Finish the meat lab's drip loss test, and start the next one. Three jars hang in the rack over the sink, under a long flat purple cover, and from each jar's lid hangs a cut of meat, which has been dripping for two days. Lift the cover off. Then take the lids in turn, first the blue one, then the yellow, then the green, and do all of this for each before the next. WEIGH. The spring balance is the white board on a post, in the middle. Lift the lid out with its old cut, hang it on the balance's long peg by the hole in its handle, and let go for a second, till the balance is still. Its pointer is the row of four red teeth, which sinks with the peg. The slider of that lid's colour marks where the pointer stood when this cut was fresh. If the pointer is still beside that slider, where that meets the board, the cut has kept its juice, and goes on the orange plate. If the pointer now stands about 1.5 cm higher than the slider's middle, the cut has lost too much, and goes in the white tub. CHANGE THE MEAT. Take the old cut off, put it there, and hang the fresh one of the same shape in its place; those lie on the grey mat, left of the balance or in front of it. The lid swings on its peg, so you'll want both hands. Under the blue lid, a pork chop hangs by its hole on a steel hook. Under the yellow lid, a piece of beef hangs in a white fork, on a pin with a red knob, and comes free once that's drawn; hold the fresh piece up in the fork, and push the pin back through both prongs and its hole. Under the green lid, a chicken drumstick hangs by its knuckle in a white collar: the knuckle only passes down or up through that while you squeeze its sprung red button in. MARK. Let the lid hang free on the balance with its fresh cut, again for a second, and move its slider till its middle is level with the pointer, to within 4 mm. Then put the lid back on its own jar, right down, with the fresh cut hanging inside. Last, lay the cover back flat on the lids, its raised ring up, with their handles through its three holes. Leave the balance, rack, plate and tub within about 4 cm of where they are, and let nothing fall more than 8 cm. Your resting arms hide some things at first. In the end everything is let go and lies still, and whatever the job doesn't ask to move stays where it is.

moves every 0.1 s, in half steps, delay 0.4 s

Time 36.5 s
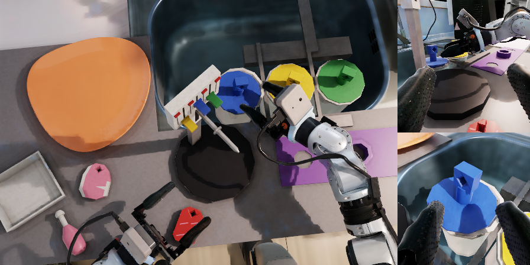C575 R524689320432536564568501573051e569673247 L497676269574489566567500426071e471677193

R488512511492500506500
R494508507
R498500501499500502460
R499500502499500502460
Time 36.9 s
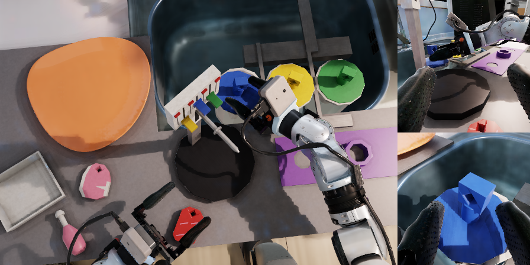C575 R518691324431537562569507572051e564673252 L497676269574489566567500426071e471677193

R499496502499500502473
R498496499499500502490
R498496499499500502490
R498496499499500502490
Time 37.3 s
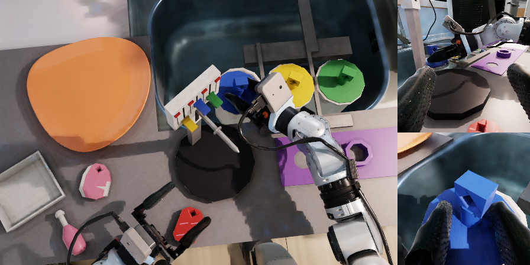C575 R518693325431537562569509572019e563672253 L497676269574489566567500426071e471677193

R498476499508500494490
R498454499517500486490
R498420499516498488490
R498400499508498494490
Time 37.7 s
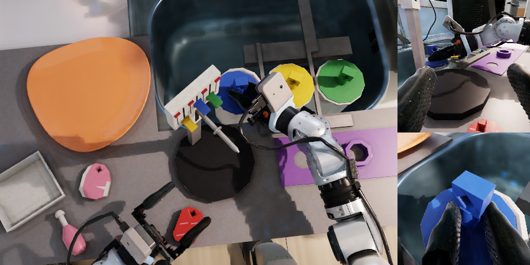C575 R518693325431537562569509572019e563672253 L497676269574489566567500426071e471677193

R498388499
R498382499
R501386498
R501390496
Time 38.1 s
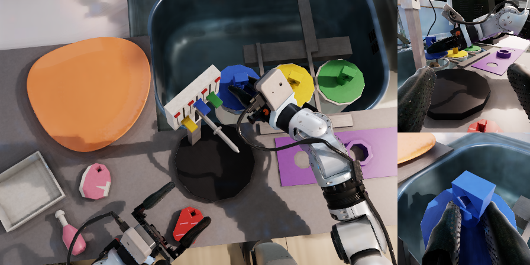C575 R517684325433537564569500572019e564671254 L497676269574489566567500426071e471677193

R504430495
R504472495
R502496499
R502494501
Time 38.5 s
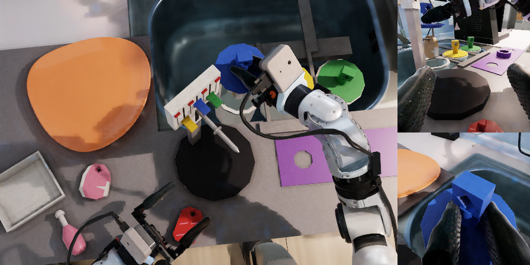C575 R517663325433537564569499573019e564664261 L497676269574489566567500426071e471677193

R502492501
R502492501
R502494501
R501492502
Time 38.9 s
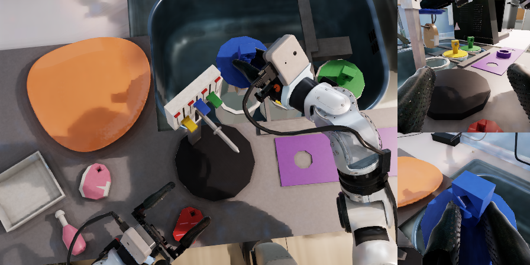C575 R517658325433538564569500572019e563661264 L497676269574489566567500426071e471677193

R501492502
R501492502
R501492502
R501492502
R499492502
R500494500
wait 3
R509496471501488498490 L504498514
R517494442501476498490 L509496528
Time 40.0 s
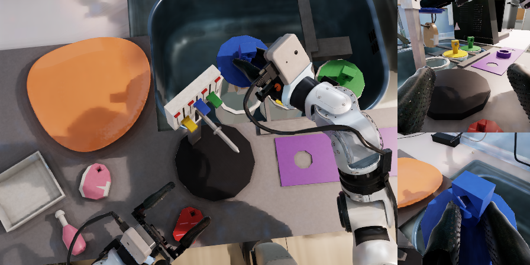C575 R517657325433537564569501572019e564661264 L497676269574489566567500426071e471677193

R517496434500472500490 L509498532
R513496427498470501490 L511502533
R517494422498468501490 L512502537
R519496430498472499490 L511502533
R515494429500470500490 L507504519
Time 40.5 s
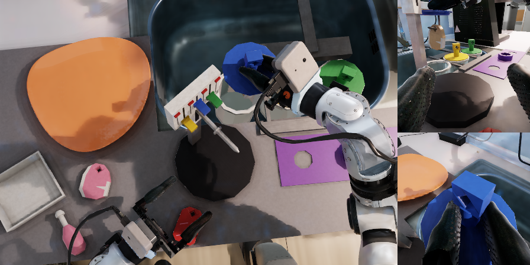C575 R520657320428537559563499577019e568661262 L497675272574488566566500425071e471678196

R514494423498468499490 L504504507
R514494433499472502490 L501502502
R503492432499476502490
R494492427499476502490
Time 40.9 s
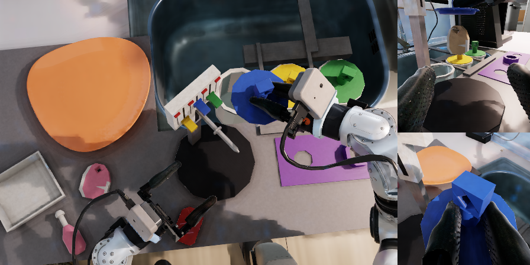C575 R523656306418538543546499589019e577661257 L499674278574488566567500425071e471678201

R493494431498480499490
R488498442496486499490
R483500453494490498490e502498499
R480502461494492498490e501498502
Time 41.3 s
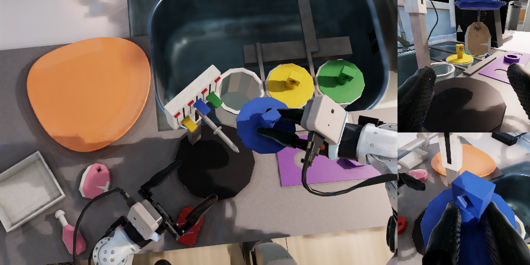C575 R523654293412537529530498595019e582661254 L499675278574489566567499425071e471679202

R484502468494494500490
R487502473496496501490
R491502481496498501490
R495504488e509492497
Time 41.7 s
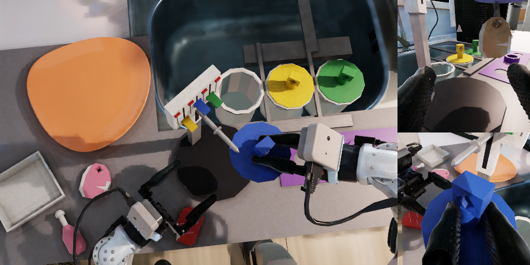C575 R521652284410538522522498597019e582661253 L499675278574489566567500425071e471679202

R494506498494500498490e516488496
R489504503494498500490
R486504506493498502490
R487506509493500502490
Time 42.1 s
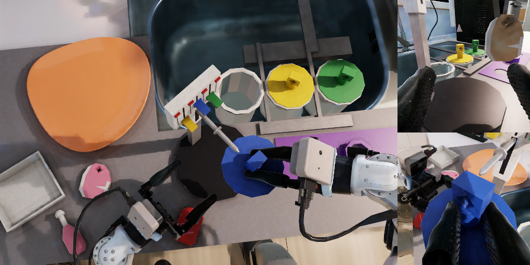C575 R518652279409538519519497598019e581661254 L499675278574489566567500425071e471679202

R491506510494502500490e511488499
R495506509e514488496
R499504504
R499504502494500505490
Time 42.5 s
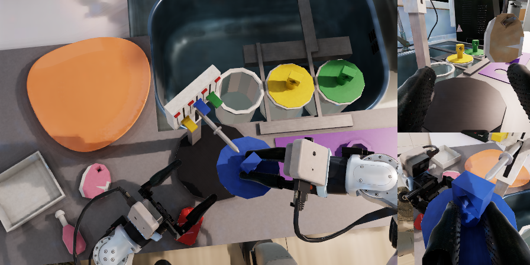C575 R516651279409538517517497599019e582659255 L499675278574489566566500425071e471679202

R503506505
R504506507
R505506510496506499490
R505506510496506499490
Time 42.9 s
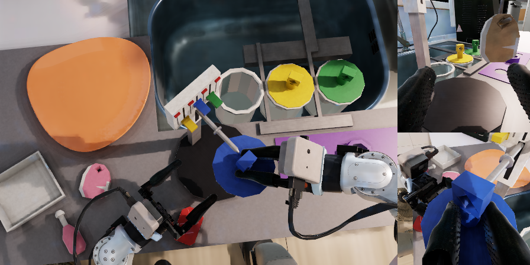C575 R515651279409538516516498599019e583657255 L499675278574489566567500425071e471679202

R506506508494504498490
R504506507496504501490
R504506507
R504506507
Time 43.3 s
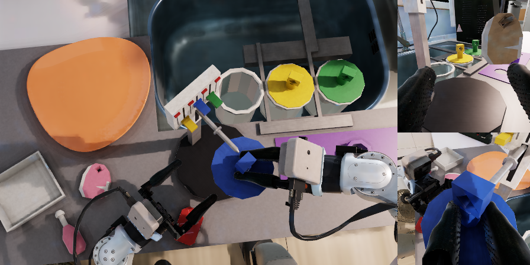C575 R514652279409538516516498599019e583658255 L499675278574489566567500425071e471679202

R504504507
R505504506
R504504507
R504504507
R504506507
R504504507
R504504507
R504506507
R504506507
R504506507
R505506506
R505506506
R505506506
R504504507
R504504507
R503504509494500498490
R504506514495498496490
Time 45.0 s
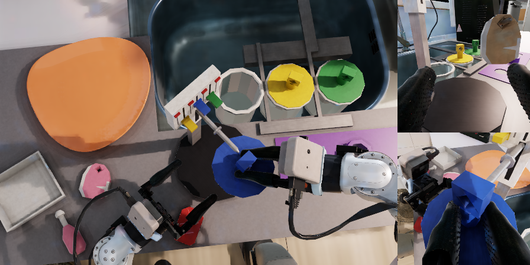C575 R515652279409538516517498599019e583657255 L499675278574489566567500425071e471679202

R499506516
R496506522
R494506521
R491506522
R491506522
R491506522e498494506
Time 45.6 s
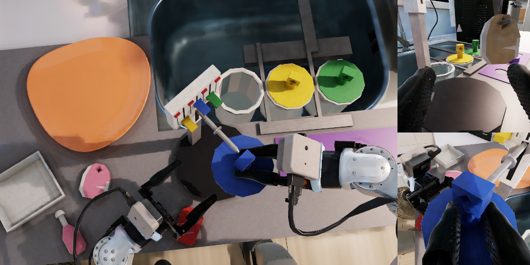C575 R514652280409540513514499599019e583656256 L499675278574489566567500425071e471679202

R495504517e501496502
R494504515
R493504517
R490504518
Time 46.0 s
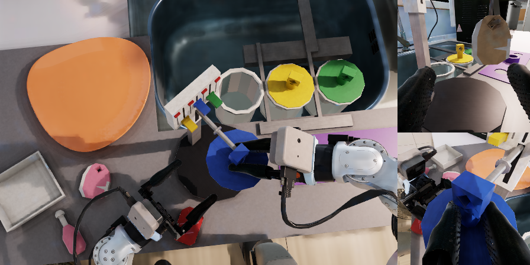C575 R512652282409540513514499599019e582655258 L499675278574489566567500425071e471679202

R490506520
R490506518
R490506518
R494506515
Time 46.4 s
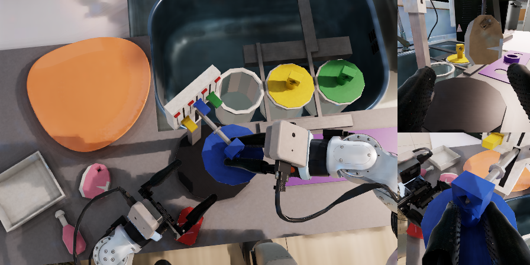C575 R510652284409540514514499599019e581654259 L499675278574489566567500425071e471679202

R497506512
R500506508
R502504507
R502502507
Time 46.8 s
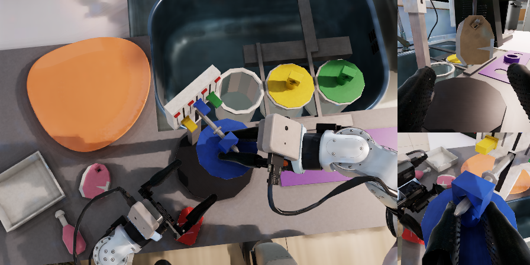C575 R509652286409540514515499599019e579654260 L499675278574489566567500425071e471679202

R503502505
R503504505
R503504505
R503504505
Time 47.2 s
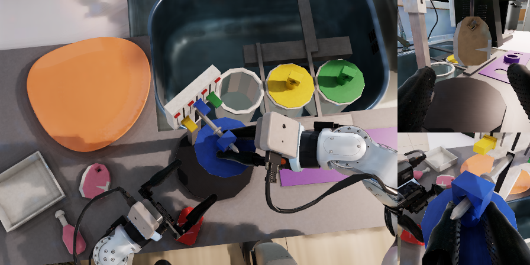C575 R508652287409540514515499599019e579654261 L499675278574489566567500425071e471679202

R503504505
R503504505
R503504505
R503504505
R503504505
R503502505
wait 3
R501500502500500500526
R501500502500500500526
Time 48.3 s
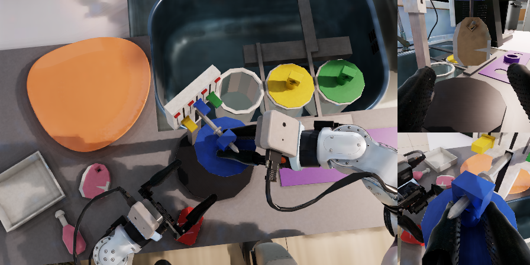C575 R508653287409540514515500599019e579654261 L499675278574489566567500425071e471679202

R500500500500500500517
hold
hold
hold
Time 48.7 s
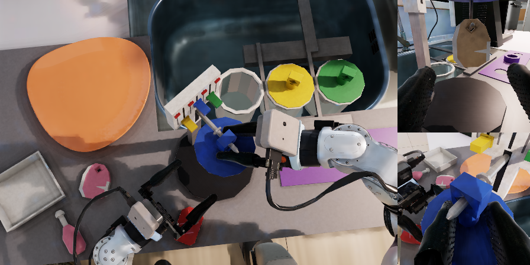C575 R508653287409540514515500599035e579654261 L499675278574489566567500425071e471679202

hold
R516494496500500500514
R529488494500500500514
R529488494500498500507
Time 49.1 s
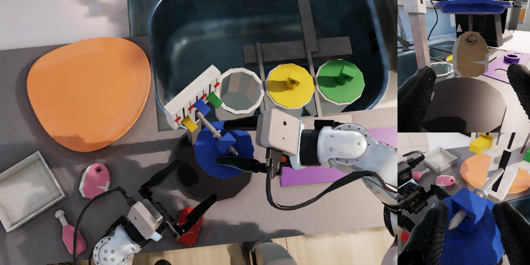C575 R508653288409539514515500599044e579654260 L499675278574489566567500425071e471679202

R524488490499496502493
R521490492499498502492
R519490493
R514490494
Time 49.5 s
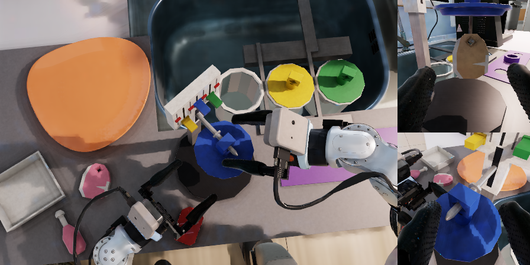C575 R512651288410540515517500599057e581653259 L499675278574489566567500425071e471679202

R510494495
R508502494
R510508495
R512508495
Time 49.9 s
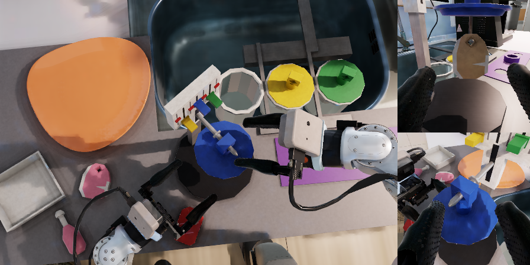C575 R516650287409540515516500599050e584653257 L499675278574489566567500425071e471679202

R509504498
R504500501
hold
hold
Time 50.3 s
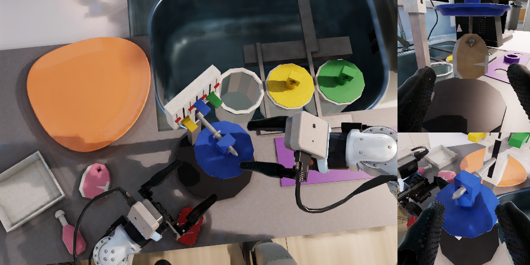C575 R517651286409539514515501599050e585653256 L499675278574489566567500425071e471679202

hold
R489510503501500502500 L520508516
R476518503 L535514529
R475520501501500504500 L536516527500498500500
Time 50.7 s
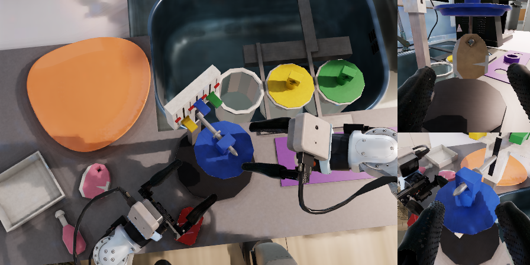C575 R518651286409539514515501599050e586654255 L499675278574489566567500425071e472679203

R477518501 L529516521
R477514501 L527510521
R477516501502498501500 L525506520
R483510501 L521506514
R485508502 L516504511
